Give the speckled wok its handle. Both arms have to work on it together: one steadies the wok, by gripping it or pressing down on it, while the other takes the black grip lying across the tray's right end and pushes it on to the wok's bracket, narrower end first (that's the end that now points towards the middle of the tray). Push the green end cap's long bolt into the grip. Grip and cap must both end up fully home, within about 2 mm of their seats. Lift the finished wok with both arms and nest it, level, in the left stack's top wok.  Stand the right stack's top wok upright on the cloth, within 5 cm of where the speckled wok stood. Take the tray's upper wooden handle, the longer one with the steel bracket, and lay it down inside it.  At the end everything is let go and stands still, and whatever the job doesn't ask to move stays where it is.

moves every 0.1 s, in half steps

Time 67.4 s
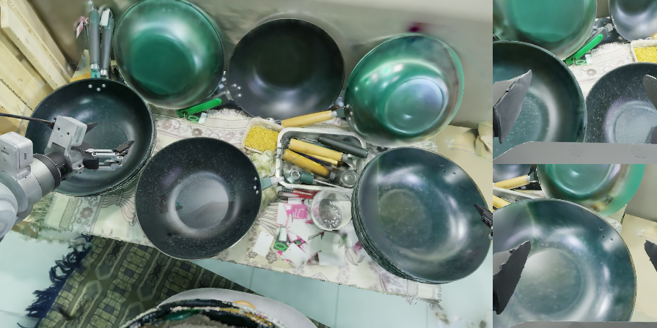C567 R627659302485559579598499519093e615619156 L435661342536558573589502454093e358617210

R487508515495492495460 L501508496500496498460
R473514528488484490460 L503518493499494496460
R447524553478470484460 L507534484498490492460
R433532572471462479470e574448628 L506546480498486490461e500470490
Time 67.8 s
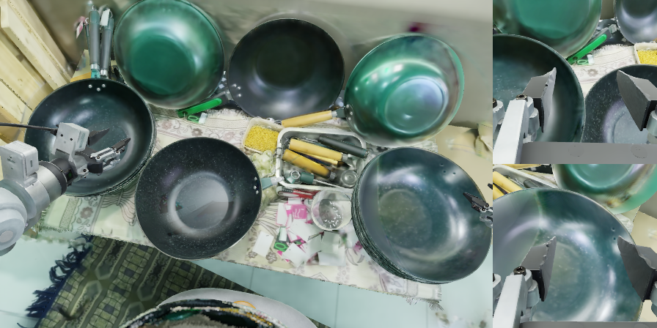C567 R619663310479570569594493535048e622615168 L435665341534556576592498461047e358617209

R417538588467454476482e576450668 L513562471495482487474e499464496
R414544592464452472491 L513574465493480485485
R413544597464452472500 L516582458493478483495
R417542596464452471500 L512584459495476483500
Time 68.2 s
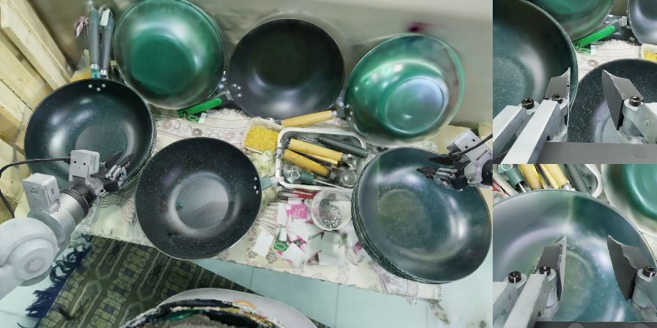C567 R600673328474588541574491567035e632604207 L436679335527554580596487477027e358612210

R426548598461450467500e463384746 L508584456494476481500
R421548603466454470500e425402741 L499584453492476481500
R444570589473466475500 L488578451493478483500
R448584586478470480500 L480572451495478485500
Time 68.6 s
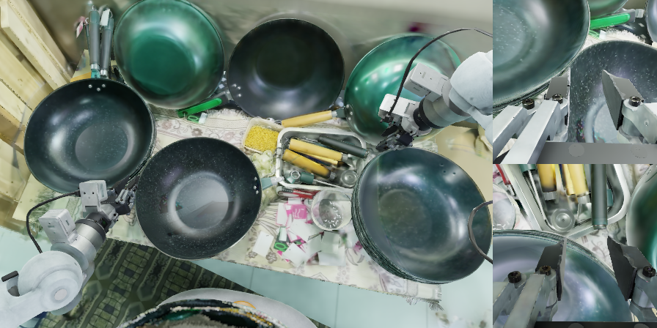C567 R583685347484598512547497588035e619588251 L435694326520553582596473495027e357610216

R468600565486484489500 L477560458496482489500
R480604555495496495500e440538587 L480552463494486491500
R495584536e459530553 L483534477497490495500
R496558523 L489524484497494496500
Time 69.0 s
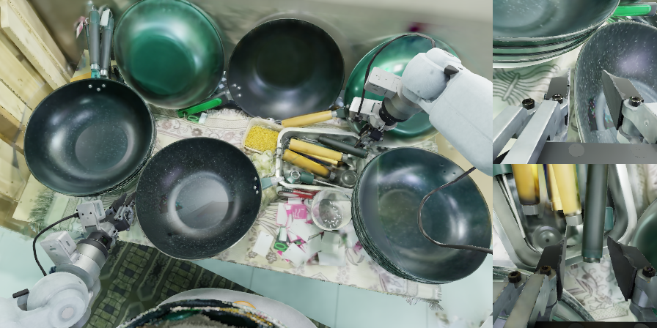C567 R578703357487599507543499591035e608594269 L432703320515554583594467505027e356610218

R501526514 L495510495
R501508504 L498504498
hold
hold
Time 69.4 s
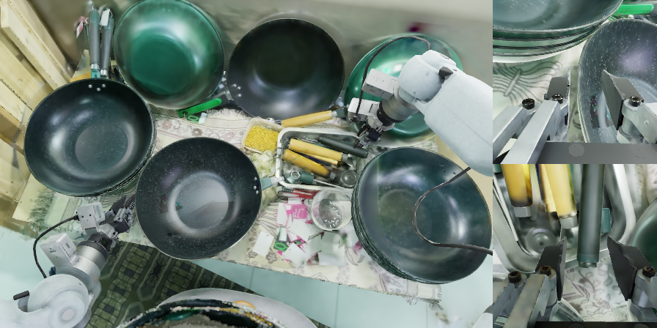C567 R578706358487599507543499590035e606596271 L431704319515555582594466505027e356610219

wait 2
R498512509499504496500 L500506502
R497526515497508495500 L501514504
R494550513495508495500 L503524504
R496564513497506496500 L503530505
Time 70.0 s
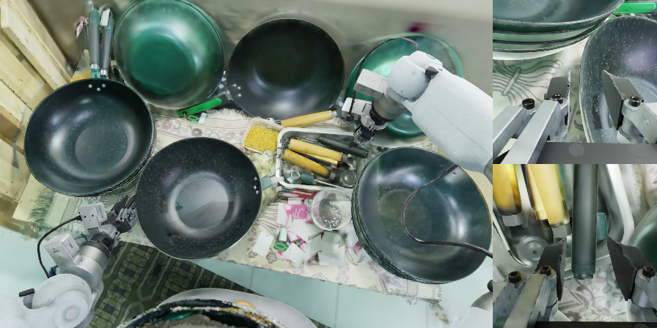C567 R577712361490599506547499588035e602599275 L432707320515554583594466506027e356611224

R497558507 L503532505e498520533
R498546500e481512518 L501532504e500526520
R498536502e481504516 L501526504
R504532499 L501518504
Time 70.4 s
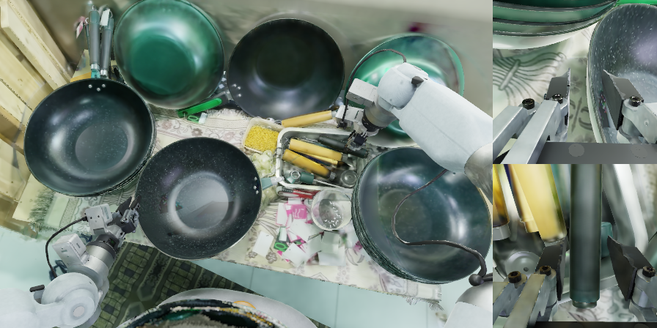C567 R576721361490599506547499588035e599603278 L432712321515554583594466505027e356615230

R502520500500500498475 L500510502500500500474e503528465
R502510498500500498475 L498506500500500500474e504534438
R502504500500500500482 L498500500500498500483
R502502500500500500482 L498504498
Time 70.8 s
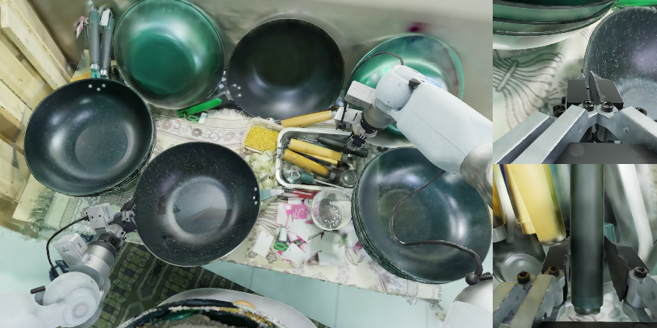C567 R576722361491599506547499588029e598604279 L432713321515554583594466505004e356618225

R502502500500500500482 L497504496
L500504498
L500504498
L500504498
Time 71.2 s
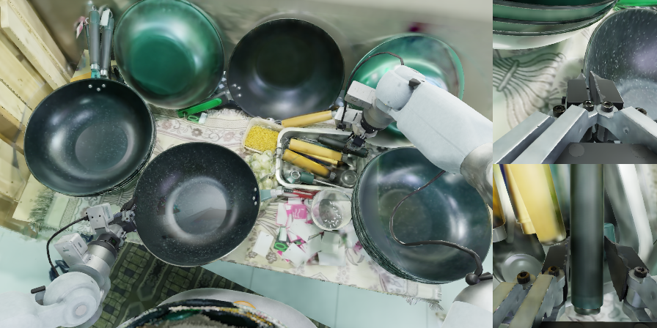C567 R576722361491599506547499588029e598603279 L432713321515554583594466506004e356618225

L500504498
L500504498
R498484500 L500504498
R494466501 L499504496
R480430492500496498490 L499504496
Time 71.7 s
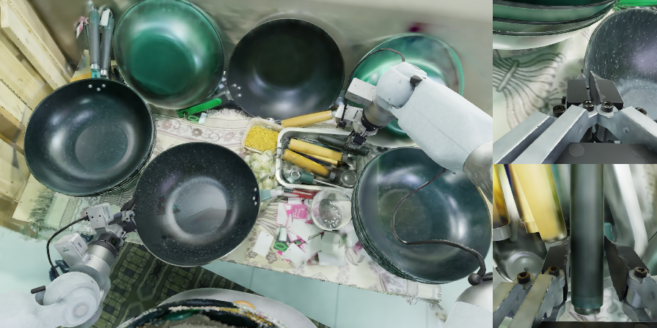C567 R576718361491599505547499588029e599600278 L432713322515554583594466506004e356618225

R468408482500490498490 L500504498
R446424445502472498490 L500504498
R433454409501456496490e513418465
R421476381497448496490e508422466 L500502498
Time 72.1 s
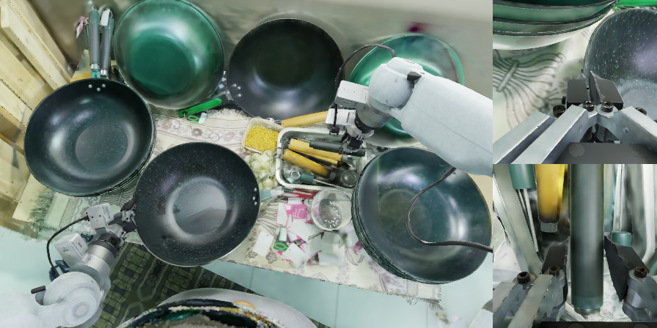C567 R565705349493600505526497596029e602586272 L432713322515554583594466506004e356618225

R421478381497448496490 L500502498
R432482391497454496490 L500502498
R438484402499458496490 L500502498
R457496429500474498490
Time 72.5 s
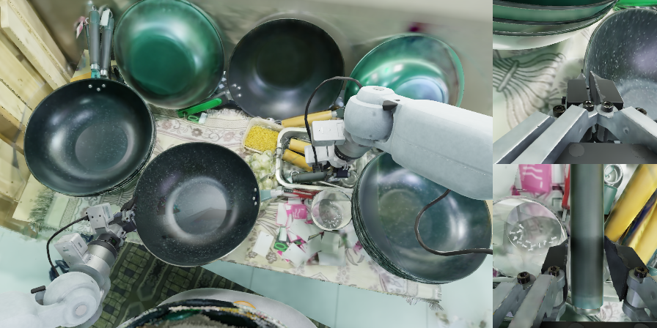C567 R552702330494600503496497600029e602577267 L432713322515554583594466505004e356618225

R473508448498488500490
R491508475e494488499
R498502490e492488502
hold
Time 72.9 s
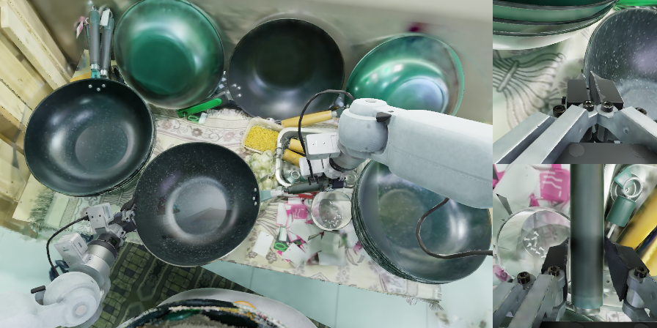C567 R550703325494600502493497600029e602575267 L432713322515554583594466505004e356618225

hold
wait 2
R487500496
R476502494
R468506494
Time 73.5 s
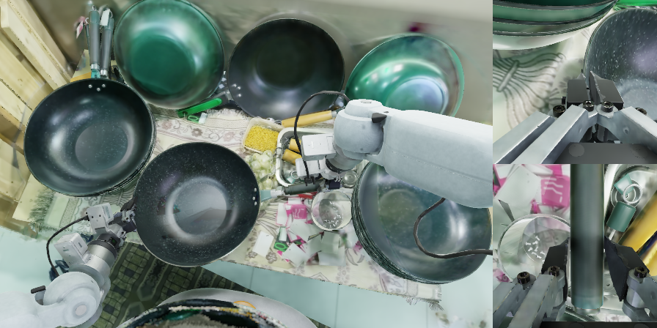C567 R547703325494600502492497600029e601575268 L432713322515554583594466505004e356618225

R468508494
R469510496e469490520
R469508496e465486521
R475506499
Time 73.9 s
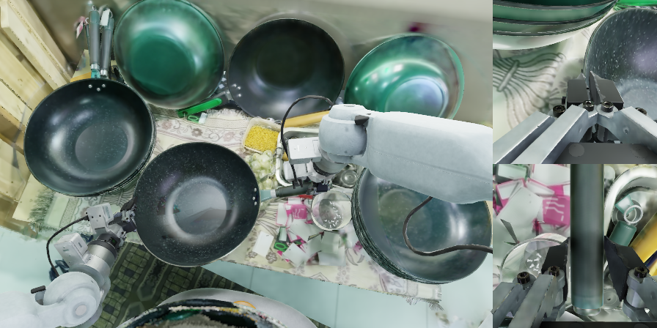C567 R541705324494600502493497600029e596574271 L432713322515554583594466505004e356618225

R477504498
R475506499
R471506498e471490516
R477506498e474488511
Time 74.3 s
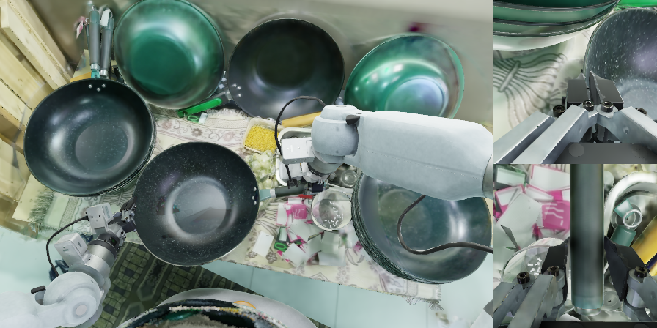C567 R539706324496600502494497600029e593573273 L432713322514554583594466506004e356618225

R481504496
R480504494 L502502498
R481504496 L502502498
R480504494 L504502497
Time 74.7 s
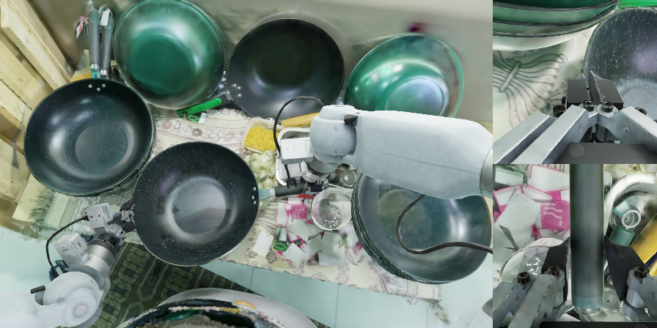C567 R539706324496600503494497600029e592572273 L432713322514554583594466506004e356618225

R482504493 L504502497
R482504493 L504502497
R482504493 L504502497
R494502491500498502490 L506500491
R506498487500500500490 L511498482
R511500471 L519498470e506518456
R517502464e501476484 L524498465e509524443
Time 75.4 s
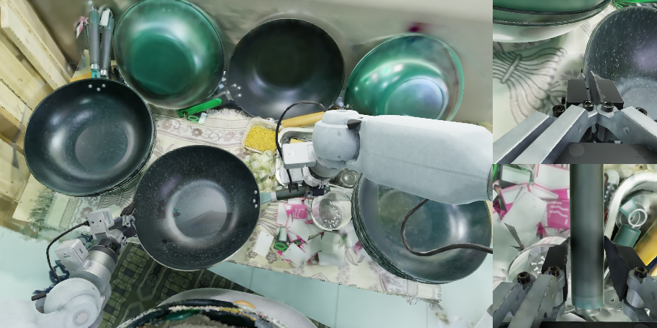C567 R540705321496600503493497600029e593570272 L433713318513554583594467506004e357620221

R511500463498506500490e495474487 L517498480500500498521
R507500464498512498490 L511498496500502502521
R503502463500514498490 L502490512502502510517
R501502463500514500490 L500482522505502513506e501514506
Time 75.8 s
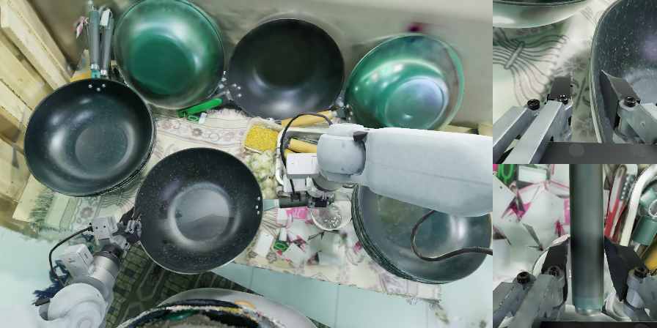C567 R542705315497600503502497600029e593567269 L433715315511557581596473506023e357622219

R498500468498512500490e484474493 L505480524506504511500e501516504
R497500476498508500490e469464498 L503484518504502507500
R502500489500502498514 L505486515
R503500493500500500514 L509484513
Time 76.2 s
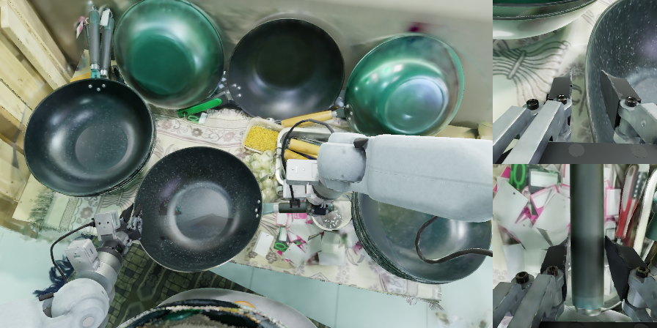C567 R541705311497600503507497600034e591563268 L433714317509558581598479505024e357623220

R502500498500500500511e482486502 L506486511
Re482486502 L504486511
L504486511
L504490507
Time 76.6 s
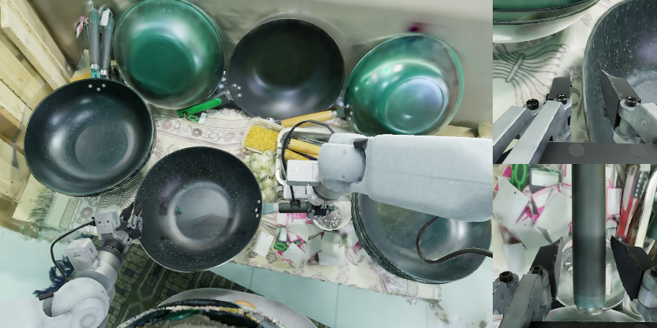C567 R541705311496600503507497600041e589562268 L434713317509557582597478504024e357623220

L503494505
L500496502
hold
hold
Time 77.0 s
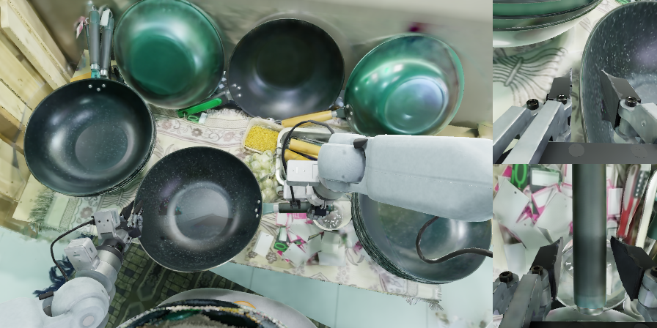C567 R541706311497600503507497600041e589561268 L434712318509556582597478504024e357623220

hold
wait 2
R500484502 L500502500
R502468502 L498504500
R504462532499506496500 L498504500500500500476
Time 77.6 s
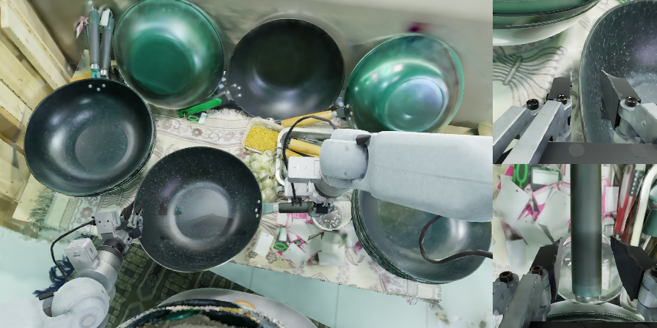C567 R542702312497600502508498600041e587559268 L434713318510556582597478504020e357623220

R506464560496512493500e448478514 L496502503500500500476
R510480602497518486494e423498546 L496500503500500500485
R515496626498522480494 L494500501500498502494
R511526608499520484495 L496502501500498502495
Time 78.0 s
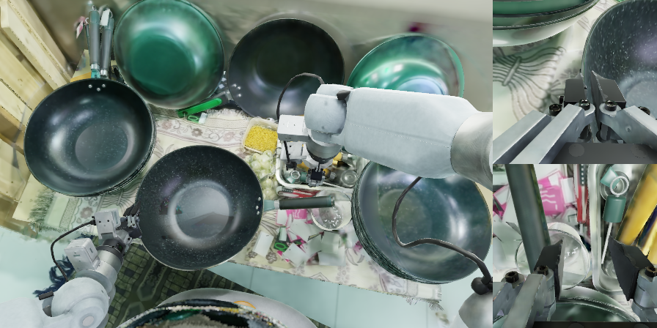C567 R544699330507600499521500598037e575561276 L434713318510556582597478504007e357623220

R506548582500514492500 L496502501500498500495
R508552541497506496500 L496502501
R506544519 L496502501
R503524505
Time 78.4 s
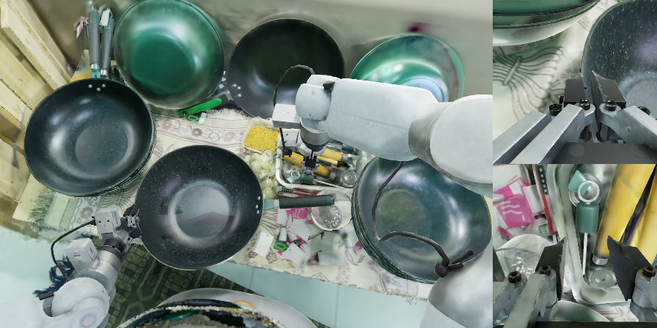C567 R545708339510599497525500597035e570569283 L434713318510556582597477504007e357624220

R502510500
hold
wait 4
R500516502 L496506499500500498495
R500532502 L493510495499500494495
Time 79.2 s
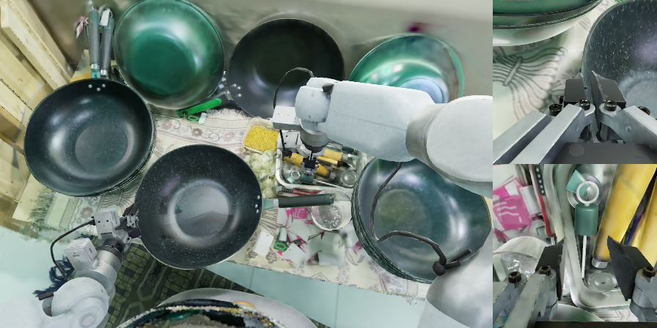C567 R545711339510599498525500597035e570572284 L434713318511556582597476504007e357623219

R502552502 L488516492496498493495
R502564502 L484522491496498491495
R502560500 L482528489496498491495
R500546500e511540512 L479534486495498493496
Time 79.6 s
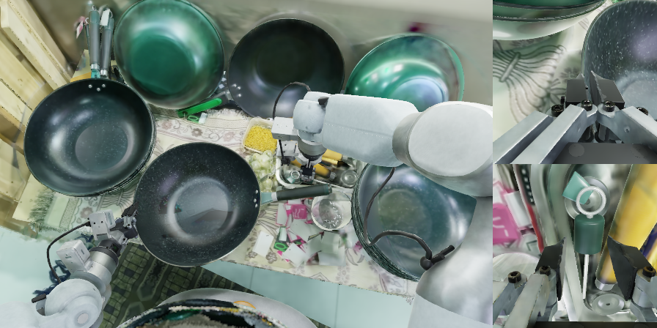C567 R545722339510599497524500597035e570580288 L433714318515554583595468504005e357622217

R500536502e512534508 L479534486493498495496
R498532500 L478534484491498496496
R500518500500502500475 L482530483491498498496e504502479
R500506502502502500475 L486526482492498502496e504506479
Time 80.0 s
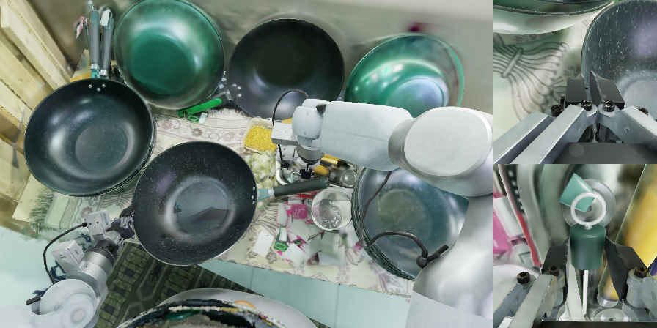C567 R545727339510599498525500597029e571585289 L431716318517554583593464505006e358621215

R498500502502502500482 L489524484493498504496
R498498498500500500482 L491522485495500503496
R499498496498500500482 L491522485495500503496
L491522485495500503496
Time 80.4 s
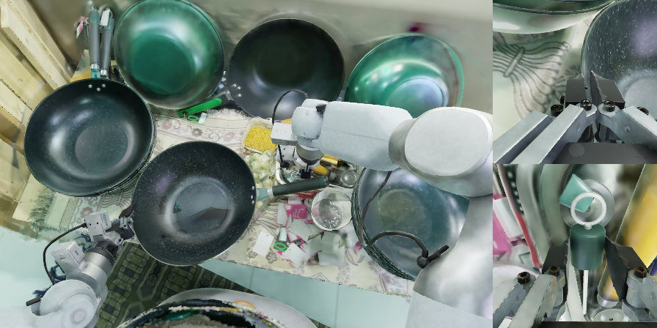C567 R545727339510599498525500597029e571585289 L431716318516554583593465505006e358622214

L491522485494500501496
L491522485492500502496
L491522485492500502496
L491520485495498503496
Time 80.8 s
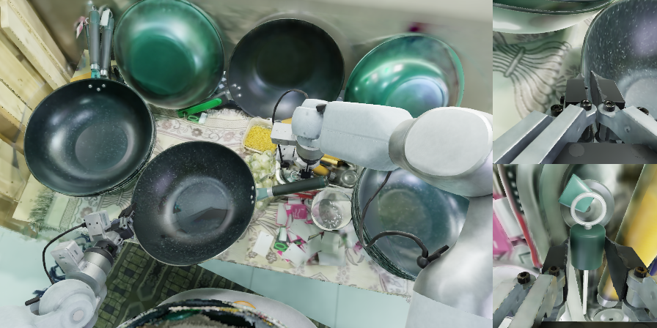C567 R545727339510599498525500597029e571585289 L431716318516554583593464505006e358622214

L493520485495498503496
L493522485492500502496
L493520485492500502496
L493520485494500501496
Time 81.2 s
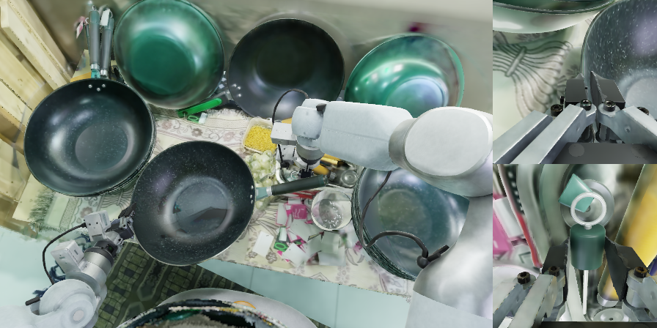C567 R545727339510599498525500597029e571585289 L431716318516554582593464505006e358622214

L495520485
L495520485495500503496
L493520485495500503496
L493520485494500501496
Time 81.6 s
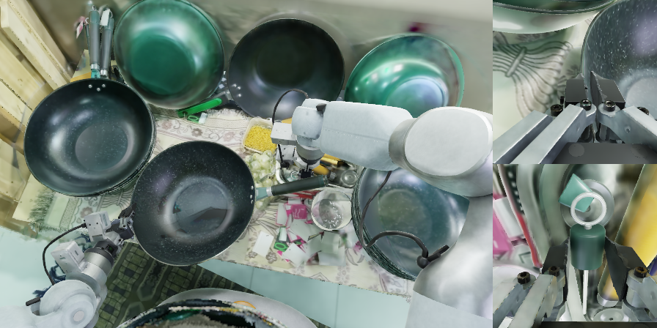C567 R545727339510599498525500597029e571584289 L431716318516554583593465505006e358622214

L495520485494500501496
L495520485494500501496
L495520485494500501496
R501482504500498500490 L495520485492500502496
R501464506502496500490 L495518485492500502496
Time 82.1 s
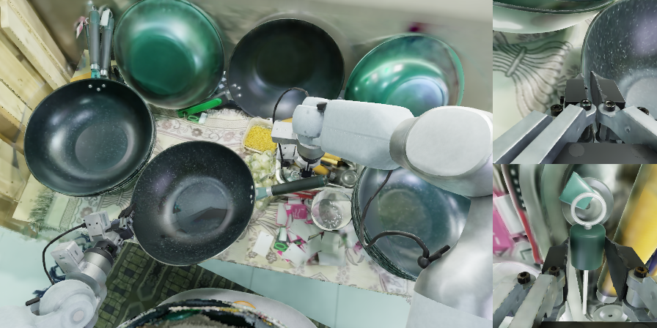C567 R546725339510599498524500597029e571582288 L431716318516554582593465505006e358622214

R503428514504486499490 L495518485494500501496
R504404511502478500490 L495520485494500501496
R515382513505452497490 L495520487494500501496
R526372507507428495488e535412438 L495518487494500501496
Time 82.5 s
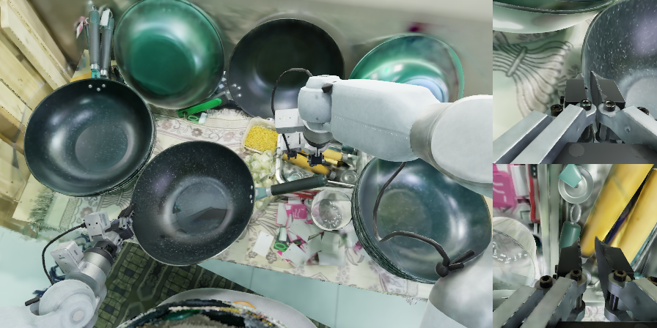C567 R548704342512599504495497600012e571568282 L430716318516554582593465505006e358622214

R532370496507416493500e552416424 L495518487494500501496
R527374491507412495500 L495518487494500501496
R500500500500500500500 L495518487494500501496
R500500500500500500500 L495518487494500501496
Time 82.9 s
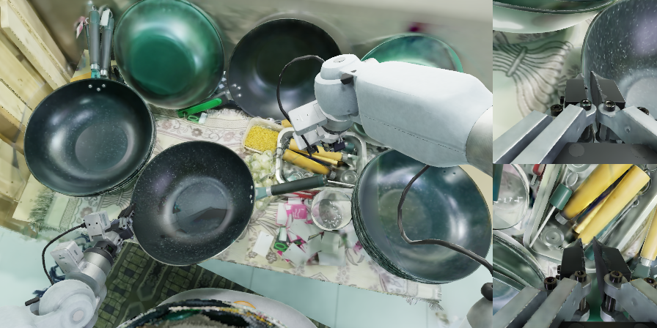C567 R552690342512599511463494593010e577557272 L430716318516554582593465505006e358622214

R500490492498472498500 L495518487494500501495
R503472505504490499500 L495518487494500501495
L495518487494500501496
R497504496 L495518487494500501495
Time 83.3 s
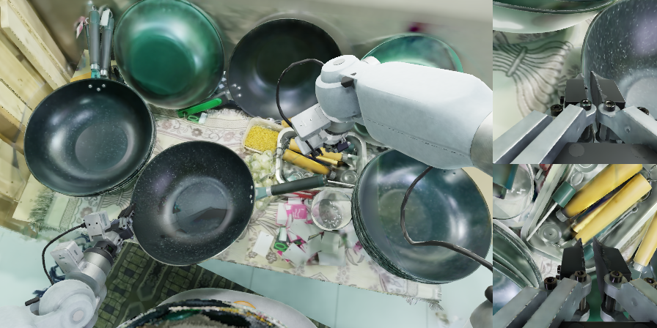C567 R552687342512598513455494589010e577556271 L430716318516554582593465505006e358622214

L495518487494500501495
L495518487494500501496
L495518487494500501495
L495518487494500501496
L495518487494500501496
L495518487494500501495
R500514500498514500521 L495518487494500501496
R502528500498526498521 L495518487494500501496
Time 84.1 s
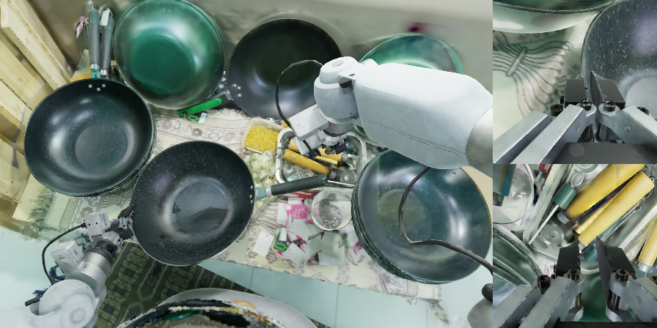C567 R552689342513598511462495592020e577558273 L430716318516554582593465505006e358622214

R500554498496548499516e512560538 L495518487494500501496
R498574498494566499505e514582550 L495518487494500501495
R494594491492570500500 L495518487494500501496
R496600493493568497500 L495518487494500501496
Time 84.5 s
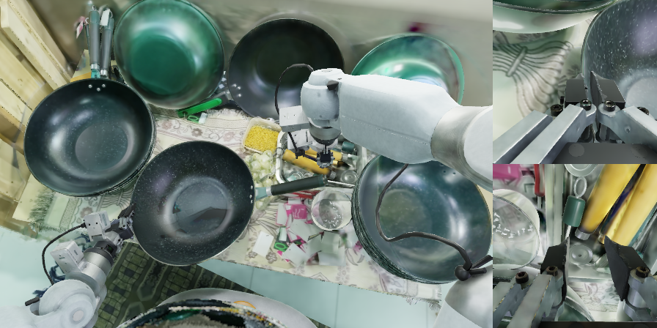C567 R552705341518598499508499600030e577572282 L430716318516554582593465505006e358622214

R497578495496550499500 L495518487494500501496
R499554496496532501500 L495518487494500501495
R496524503498516500500 L495518487494500501495
R498508502e489500504 L495518487494500501495
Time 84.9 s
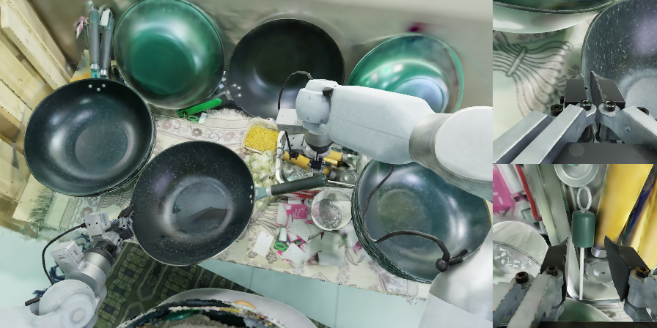C567 R552715339518598493528502596030e577582286 L430716318516554582593465505006e358622214

R498498502e490490500 L495518485494500501495
R503496504 L495518485494500501496
R500498502 L495520487494500501495
L495520487494500501495
L495518487494500501496
L495518487494500501495
L495518487494500501495
L495518487494500501495
L495518487494500501495
R502520500504500501500 L495518487495500503495
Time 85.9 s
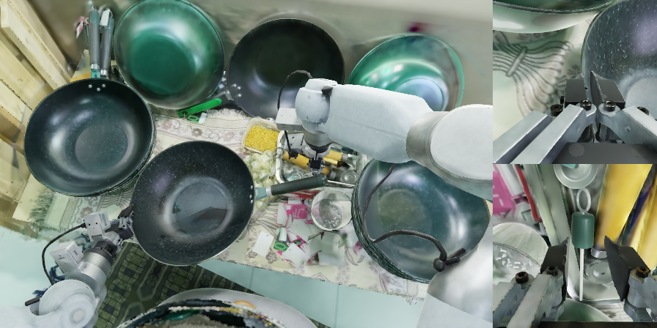C567 R552715340518598494528500596030e576582287 L430716318516554582593465505006e358622214

R504540499508498500500 L495518487495500503495
R504548487506498501500 L495518487494500501495
R499544484504498501500e495510505 L495518487494500501495
R499534486e483500507 L495518487494500501495
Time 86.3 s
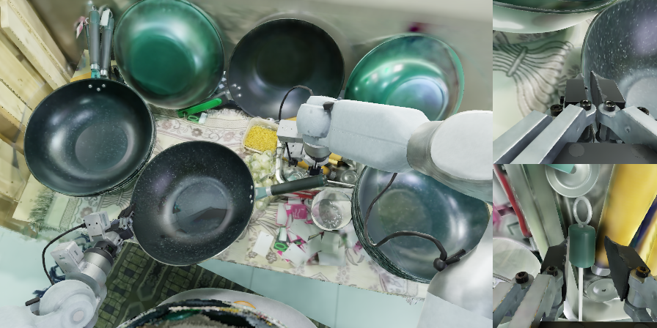C567 R552724340517599500527496596030e577585287 L430716318516554583593465505006e358622214

R504524487 L495518487494500501495
R504514491500500498480 L495518487494500501495
R501508494500500500480 L495518487494500501495
R499504496500500500485e486492503 L495518487494500501495
